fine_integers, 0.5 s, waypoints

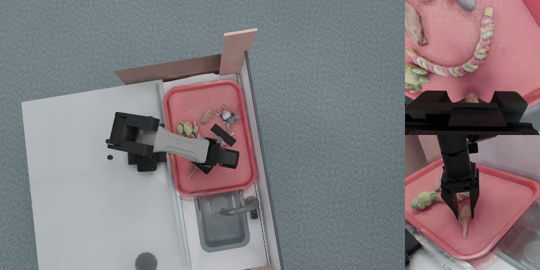R 184 -93 25, -3 1 -100, 72 -70 -3, 30. Camera 203 -109 1168, 0 11 -99, 100 -8 0
18386,-9335,2499,-28757,-12133,340,2983

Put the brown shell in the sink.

17784,-12682,8808,-31066,-4337,181,0
